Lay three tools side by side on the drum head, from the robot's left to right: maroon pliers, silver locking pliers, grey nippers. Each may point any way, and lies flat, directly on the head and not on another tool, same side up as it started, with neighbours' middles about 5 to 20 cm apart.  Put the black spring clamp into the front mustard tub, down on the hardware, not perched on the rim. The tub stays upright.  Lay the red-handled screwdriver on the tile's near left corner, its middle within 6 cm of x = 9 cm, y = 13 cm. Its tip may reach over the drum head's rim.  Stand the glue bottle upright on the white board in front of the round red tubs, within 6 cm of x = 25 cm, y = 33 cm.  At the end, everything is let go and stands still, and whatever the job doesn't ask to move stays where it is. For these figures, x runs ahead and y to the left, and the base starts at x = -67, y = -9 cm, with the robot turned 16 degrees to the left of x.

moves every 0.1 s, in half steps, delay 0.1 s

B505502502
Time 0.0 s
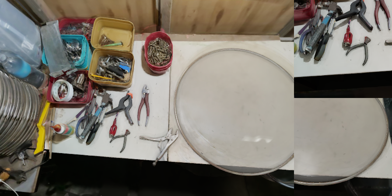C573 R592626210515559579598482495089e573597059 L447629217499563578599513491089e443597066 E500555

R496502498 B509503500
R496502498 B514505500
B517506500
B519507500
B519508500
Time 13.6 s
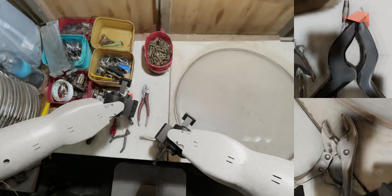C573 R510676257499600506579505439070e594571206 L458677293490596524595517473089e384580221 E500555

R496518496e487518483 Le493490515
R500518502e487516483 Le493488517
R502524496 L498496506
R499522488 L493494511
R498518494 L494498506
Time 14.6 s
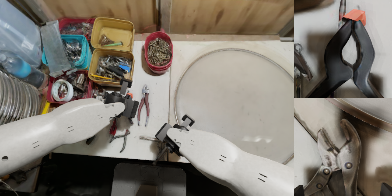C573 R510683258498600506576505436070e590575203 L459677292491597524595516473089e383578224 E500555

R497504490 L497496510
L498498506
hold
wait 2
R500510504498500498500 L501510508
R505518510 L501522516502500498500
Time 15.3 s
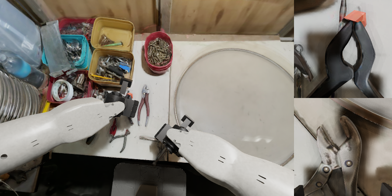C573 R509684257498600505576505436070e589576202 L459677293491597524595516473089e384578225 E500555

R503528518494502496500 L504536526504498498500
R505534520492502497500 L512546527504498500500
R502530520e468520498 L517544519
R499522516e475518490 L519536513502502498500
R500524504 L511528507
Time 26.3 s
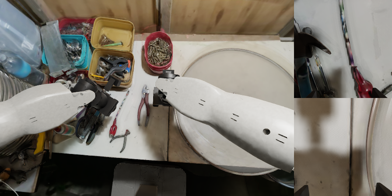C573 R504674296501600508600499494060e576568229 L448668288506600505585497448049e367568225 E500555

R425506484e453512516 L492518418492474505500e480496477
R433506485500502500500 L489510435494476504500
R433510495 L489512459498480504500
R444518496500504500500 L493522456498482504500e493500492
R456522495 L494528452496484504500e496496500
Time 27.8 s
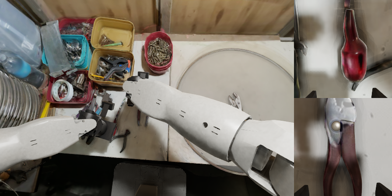C573 R481681298501599510599500490060e555574234 L444680266499600500596501472049e364568220 E500555

R499510488 L504504500e503494516
R499508488 L502498506
R499506490 L503494516
R499506488 L503498510
R499506490 L502500504
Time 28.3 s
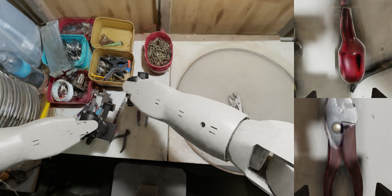C573 R481682298501599510599500490060e554574234 L444681265499600500596501472049e365568222 E500555

R499506490
R499508488
R499506490
R499506488
R499506490
R499506492
R500504494
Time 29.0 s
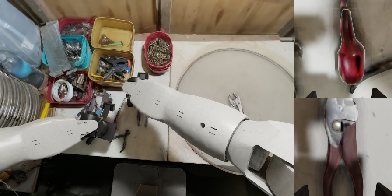C573 R481682297501600510599500490060e554574234 L444682265499600500596501472049e365568222 E500555

R500504494
R500504494
R500504494
R500504494
R500504494
R500504494
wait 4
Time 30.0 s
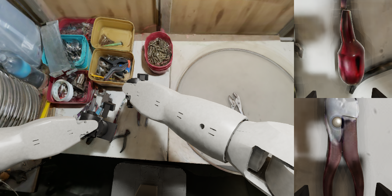C573 R481683297501600509600500490060e554574233 L444681266499600500596501472049e365568222 E500555

R503512508
R503526516
R504536520500498500500
R502538520
R499532516 Le499490516
R499528512 Le499488518
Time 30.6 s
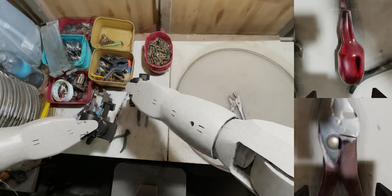C573 R482690300501600509600500491060e548575234 L445682266500600500596500472049e365568222 E500555

R496524506 L498496504
R496522504 L498496506
R498514502500500500460
R498504500500500500460e493506492 L500502496
R506502498500500498460 L498502496
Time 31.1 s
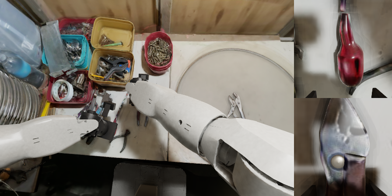C573 R481694302500600509600501492043e542576234 L445681266500600501596500472049e365566224 E500555

R506506496500500500461
R504504498500500500461
R504502498500500500461
R504502498
R506502500
R506504500
R506504500
R504484498
R504466498
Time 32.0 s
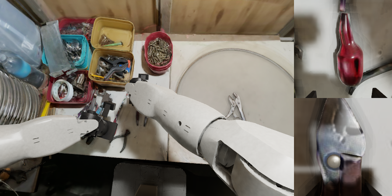C573 R481694302500600509600500492040e542576234 L445681266500600500596500472049e365566224 E500555

R518444501 L506508504
R526430504 L511518507
R527436514 L511518507
R551458516 L517518507e523508514
R569476509 L513522509e523508514
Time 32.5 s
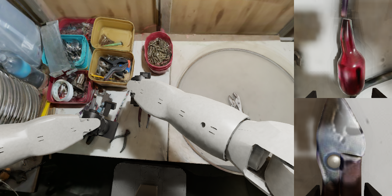C573 R485684299501600508600500493040e555574233 L446684267500600500596500473049e367568225 E500555

R570484499 L509520513
R580490502 L509516513
R579490504 L507516510
R569490505 L505516508
R571488505 L502518504
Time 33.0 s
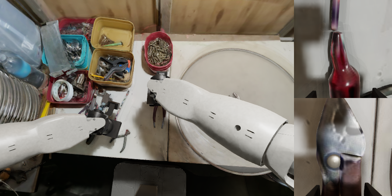C573 R500682298501600508600499492040e568572231 L447688268500600500596500473049e371569227 E500555

R574488502 L502518504
R571490505 L502518504
R579492504 L502516504
R579490504 L502514502
R571488505 L502514500
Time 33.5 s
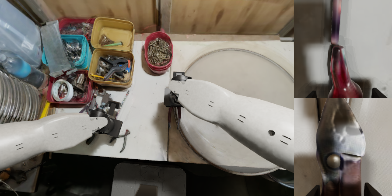C573 R518681297501600508600500492040e580568227 L447692270500600500596500473049e374571227 E500555

R575490506502498498490 L500508500500502502460
R577488506 L500504498500502502460
R569488505 L502502500500502500464e501506492
R575494504 L502502500500502500472
R579500504 L500502496500500502472
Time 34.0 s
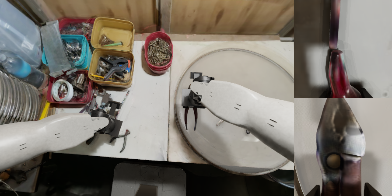C573 R534681296501600508600499494040e590563224 L448694270500600500596500473029e375571227 E500555

R562500503 L500500498500500502472
R547516506 L502502496
R529532510
R509524507 L502486496
R496506504e491510493 L502470496
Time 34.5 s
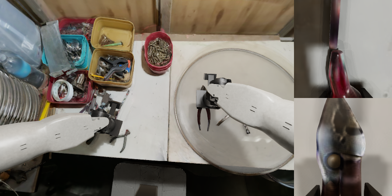C573 R547685296502600509600498493040e594562222 L448694270499600500596501473029e374572227 E500555

R490496503e497508492 L504456498
R494496502 L496456504
R498496504 L488462507
R498496506 L493466509
R498494506 L498472506
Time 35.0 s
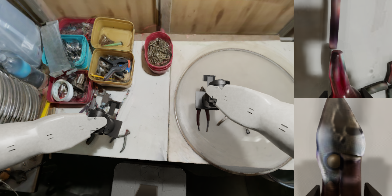C573 R546686295501600508600499493040e593563221 L449685269499600500596500473029e371569226 E500555

R498494506 L500478504
R498494506 L498480504
R498494506 L498480506e489484515
R498494506 L496480506e489482517
R500496506 L497478512
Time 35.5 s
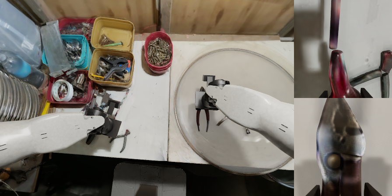C573 R546686295501600508600499493040e593563221 L449681268500600499596500472029e369567227 E500555

R500496506 L497484512
R500498506 L496492506
R502498506 L498496504
R502498506 L500496504
R502498506 L500498506
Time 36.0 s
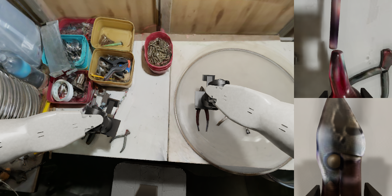C573 R546686295501600509600500493040e593563221 L449679268499600499596500472029e367566228 E500555

R502496506 L500498504
R500498504
hold
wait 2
L516500497500498498490
L531500490500494496490
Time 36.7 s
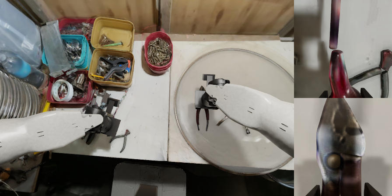C573 R546685296501600509600500493040e593563221 L449679269499600500596501472029e368566228 E500555

L553502480498490496490
L572504468496490494490
L574504466495492492490
L570504469498492494490
L568504471498488496490
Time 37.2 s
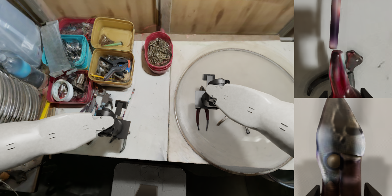C573 R546685296501600509600500493040e593563221 L461678266503600499598497481029e373570228 E500555

L566504471498490494490e535516509
L568504469496490494490e537514511
L574500472498490494490
L573496482500490494490
L572502474498490494490
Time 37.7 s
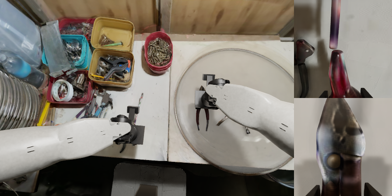C573 R546685296501600509600500493040e593563221 L476679260507600498599493491029e381574229 E500555

L571506462496488494490
L568506467496488494490e542518501
L572504466496490494490e544516503
L574502472498490494490
L571498481500490494490
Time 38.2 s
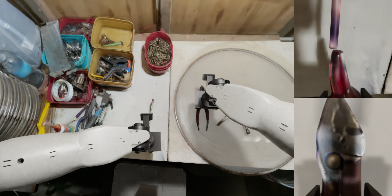C573 R546685296501600509600500493040e593563221 L490680253511599495599489501029e390579228 E500555

L570500473498490494490
L571504462496488494490
L568504467498488496490
L572506466498490494490
L574510468496490494490
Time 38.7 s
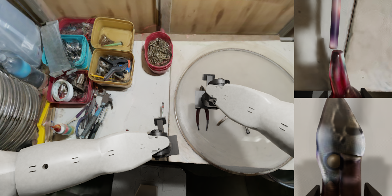C573 R546685296501600509600500493040e593563221 L507680249515599497598485512029e402584225 E500555

L566510471496490494490
R502508500 L552528476496494498490
R502514500500498500490 L539548481496498504490
R502520498 L521556488496498506490
R502522496500496500490 L515548489496500504490
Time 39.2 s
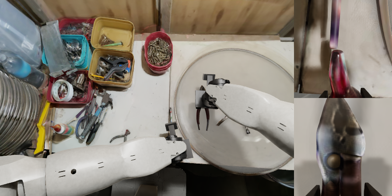C573 R546687296501600509600499494040e592564221 L518686246515599496597486519029e414588222 E500555

R500522496 L507536489
R500520496 L503532492
R500512496498498500520 L501518492500502500520
R498506494498498500520 L499510490500502500520
R500502494498500500519 L499506490498502500519
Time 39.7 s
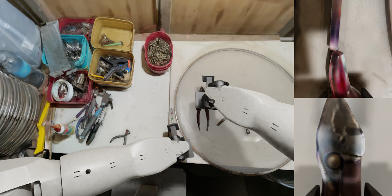C573 R547690297501600509600499496048e590565222 L519693246514599495597487520037e419589221 E500555

R500502496 L499504492
R500504494 L501504492
R500504494 L501504492
R497504492 L501504492
R497504492 L501502492
R500504494 L501502492
R500484494 L501482492
R500464494 L502462494502502496500
R485436489500500502496 L496430496503500492500
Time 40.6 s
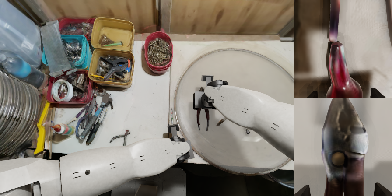C573 R546689296501600509600499496058e590564222 L520691244515599494597487519047e418589221 E500555

R481420487500504502500 L482412501503500492500
R458444475498510506500e524496474 L447432510510500499531
R441476466498514506500e502516474 L431458511516500503531
R436502455496514506500 L428476505516500505519
R427516439493510509500 L421488496515500507500
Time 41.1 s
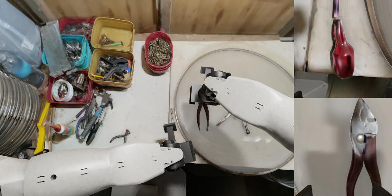C573 R540673298499599511599502489054e596561219 L516675244519598501597481517074e405586222 E500555

R426512449497512508500 L420490502519502507500
R433506463498514506500 L425490514520502504500
R431504463497514508500 L421494510518500505500
R429504461497514508500 L418496500516500505500
R431504463496514506500 L422494500516500505500
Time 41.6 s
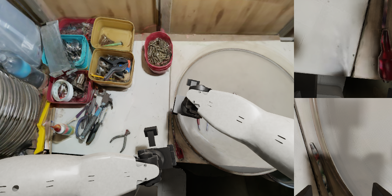C573 R522675286494599508597508477054e592568215 L497672244514598516598483514077e388580223 E500555

R429506457497514508500 L422494500516500505500
R426506455497514508500 L422494500518502505500
R432508455496514506500 L424494498516502505500e441486460
R431506459496514506500 L421496496517500507500e440488450
R429504459497514508500 L419498488517500507500
